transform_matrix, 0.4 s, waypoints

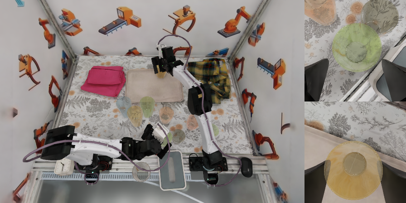R 597 -60 77, 70 29 -65, 38 -92 0, 84. L 99 -46 94, 58 -60 -56, -70 -71 3, 95. Camera -137 -6 946, 48 0 -88, 1 -100 0
right matrix: 0.598 0.382 0.705 0.597 0.245 -0.924 0.294 -0.060 0.763 -0.003 -0.646 0.077; gripper: 0.084
left matrix: 0.413 -0.704 0.578 0.099 -0.375 -0.709 -0.597 -0.046 0.830 0.030 -0.557 0.094; gripper: 0.095

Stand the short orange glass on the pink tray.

right matrix: 0.565 0.382 0.731 0.596 0.233 -0.924 0.303 -0.059 0.791 -0.001 -0.611 0.084; gripper: 0.043
left matrix: 0.423 -0.690 0.587 0.111 -0.400 -0.724 -0.562 -0.065 0.813 0.003 -0.582 0.085
